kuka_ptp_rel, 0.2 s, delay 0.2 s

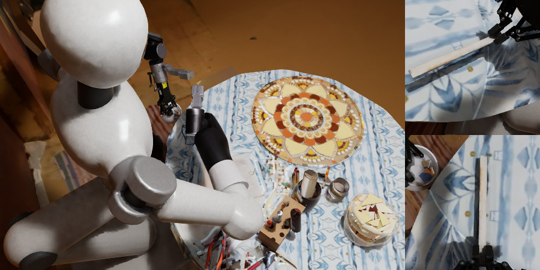R joints 50 20 -86 -99 84 50 -40, 327 98 36, 26 39 -88, 83 -55 0, 8. L joints -28 64 62 -83 -34 22 -58, 284 252 -5, -12 -60 -79, -84 -36 40, 5. Camera -46 -569 1208, 27 46 -85, 86 -51 0

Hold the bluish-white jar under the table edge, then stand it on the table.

R: PTP_REL {A1 0.72, A2 3.70, A3 -0.28, A4 -1.52, A5 -1.24, A6 -0.46, A7 2.74}
R: GRIP(0.0)
L: PTP_REL {A1 -0.79, A2 2.35, A3 -0.97, A4 -3.11, A5 -1.07, A6 1.86, A7 -0.62}
L: GRIP(0.0)
